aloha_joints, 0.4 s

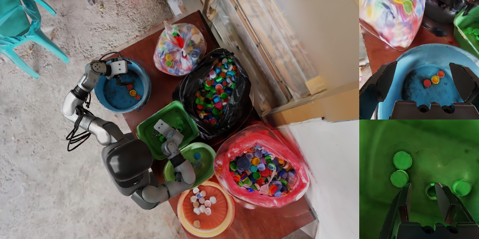R joints -73 -16 71 -13 -4 68 66, 190 45 39, -10 24 -97, 93 36 -1, 34. L joints 43 62 72 -15 -43 43 -65, 169 344 184, 65 -31 -69, -42 -91 1, 81. Camera 214 -11 1454, 4 6 -100, 88 -48 0
[0.746, 1.084, 1.258, -0.270, -0.753, 0.758, -1.142, 0.99, -1.270, -0.287, 1.232, -0.227, -0.076, 1.192, 1.150, 0.42]

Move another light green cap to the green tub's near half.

[0.746, 1.084, 1.258, -0.270, -0.753, 0.758, -1.142, 1.00, -1.237, -0.138, 0.968, 0.081, -0.073, 1.329, 1.028, 0.43]
